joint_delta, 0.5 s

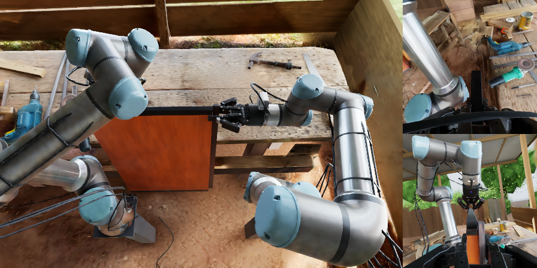R joints 71 -114 124 -4 -18 3, 241 -34 401, 3 100 3, 99 -2 -14, 29. L joints 31 -110 92 -38 -78 31, 247 318 415, -10 58 -81, 99 -2 -14, 20. Camera -194 25 1074, 47 -3 -88, -4 -100 1

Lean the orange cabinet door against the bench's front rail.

R513524551428513503472 L513491569442499516480
